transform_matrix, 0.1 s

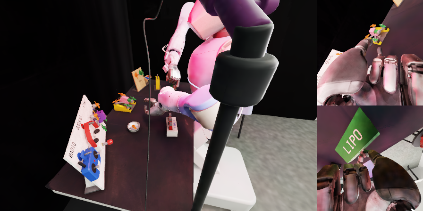R 255 -153 122, 8 1 -100, 5 -100 0, 6, tips -45 -82 194, -43 -94 193, -28 -75 101, -8 -76 93, 11 -84 84. L 426 99 119, 64 -76 -10, -6 8 -100, 26, tips -47 78 194, -46 111 193, -28 79 96, -7 80 91, 13 87 82. Camera 236 816 597, 12 -82 -55, -99 -15 0
right matrix: 0.995 0.053 0.083 0.255 0.053 -0.999 0.006 -0.153 0.084 -0.002 -0.996 0.122; gripper: 0.006; thumb: -0.045 -0.082 0.194; index: -0.043 -0.094 0.193; middle: -0.028 -0.075 0.101; ring: -0.008 -0.076 0.093; little: 0.011 -0.084 0.084
left matrix: -0.762 -0.057 0.645 0.426 -0.647 0.081 -0.758 0.099 -0.009 -0.995 -0.099 0.119; gripper: 0.026; thumb: -0.047 0.078 0.194; index: -0.046 0.111 0.193; middle: -0.028 0.079 0.096; ring: -0.007 0.080 0.091; little: 0.013 0.087 0.082

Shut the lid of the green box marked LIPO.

right matrix: 0.996 0.049 0.074 0.248 0.049 -0.999 0.000 -0.154 0.074 0.004 -0.997 0.117; gripper: 0.005; middle: -0.028 -0.074 0.101
left matrix: -0.762 -0.059 0.645 0.426 -0.648 0.082 -0.757 0.099 -0.008 -0.995 -0.100 0.119; gripper: 0.028; index: -0.045 0.111 0.193
